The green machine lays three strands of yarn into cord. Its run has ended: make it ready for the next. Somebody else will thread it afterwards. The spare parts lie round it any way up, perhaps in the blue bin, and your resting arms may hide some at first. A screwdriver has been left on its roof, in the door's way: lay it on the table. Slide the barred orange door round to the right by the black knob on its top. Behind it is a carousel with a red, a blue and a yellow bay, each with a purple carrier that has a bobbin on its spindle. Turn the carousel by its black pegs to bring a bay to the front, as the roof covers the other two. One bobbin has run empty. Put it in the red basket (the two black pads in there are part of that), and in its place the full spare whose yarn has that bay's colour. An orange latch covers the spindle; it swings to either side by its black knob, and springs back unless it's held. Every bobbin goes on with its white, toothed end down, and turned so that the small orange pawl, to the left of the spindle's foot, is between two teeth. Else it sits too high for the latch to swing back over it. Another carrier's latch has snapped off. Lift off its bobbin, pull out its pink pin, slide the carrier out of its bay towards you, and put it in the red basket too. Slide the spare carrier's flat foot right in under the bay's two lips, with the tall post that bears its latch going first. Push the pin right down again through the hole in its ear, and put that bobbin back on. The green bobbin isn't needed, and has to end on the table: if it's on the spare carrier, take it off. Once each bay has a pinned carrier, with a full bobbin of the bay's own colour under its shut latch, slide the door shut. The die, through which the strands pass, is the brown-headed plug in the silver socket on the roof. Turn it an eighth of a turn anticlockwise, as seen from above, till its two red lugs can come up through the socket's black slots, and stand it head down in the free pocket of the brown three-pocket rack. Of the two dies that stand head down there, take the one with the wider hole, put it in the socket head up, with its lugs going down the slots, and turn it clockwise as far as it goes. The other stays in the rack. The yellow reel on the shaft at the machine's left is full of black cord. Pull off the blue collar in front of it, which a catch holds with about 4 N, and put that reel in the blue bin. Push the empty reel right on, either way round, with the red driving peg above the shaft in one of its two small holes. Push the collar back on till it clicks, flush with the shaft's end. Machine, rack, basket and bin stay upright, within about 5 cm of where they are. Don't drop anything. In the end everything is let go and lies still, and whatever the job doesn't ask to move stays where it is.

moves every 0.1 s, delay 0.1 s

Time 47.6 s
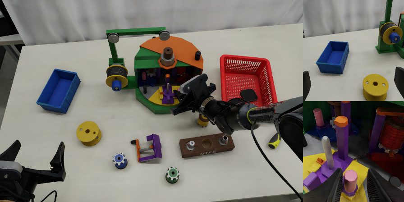C560 R516660357452550572583500556028 L427629298503527596600503496099

hold
hold
hold
hold
R500500500500501500480
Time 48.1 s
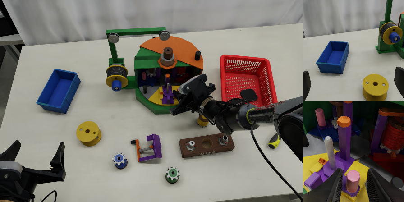C560 R516660356451550572583500556028 L427629298503527596600503496099

R500500500500501500480
R500500500500500500492
R501500500500500500495
R500500499500500500495
